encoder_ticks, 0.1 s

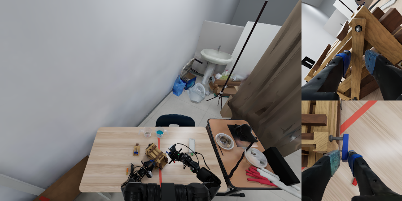R joints 32 43 -58 86 48 9 -29, 342 -76 123, 47 51 -72, 73 -68 0, 10. L joints -17 -20 61 28 -1 31 -68, 285 53 85, 66 -74 9, -43 -47 -77, 20. Camera -109 75 1221, 70 2 -71, 3 -100 1
2411,2540,1386,3029,2590,2155,1715,10,1858,1821,2741,2371,2036,2406,1272,20

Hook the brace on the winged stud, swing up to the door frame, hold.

2410,2540,1387,3028,2591,2150,1714,23,1861,1816,2742,2383,2038,2407,1279,41
